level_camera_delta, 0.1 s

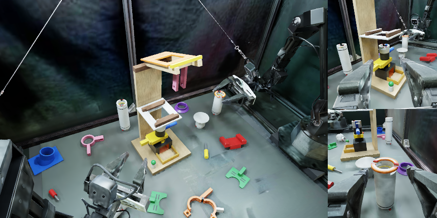R 221 546 678, -94 -1 -35, -35 -1 94, 60. L -68 483 339, 37 -17 91, 92 0 -38, 45. Camera 633, 1 67 74, 100 -1 0

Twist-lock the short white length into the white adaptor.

R499501495499499499501 L500500500500500500499
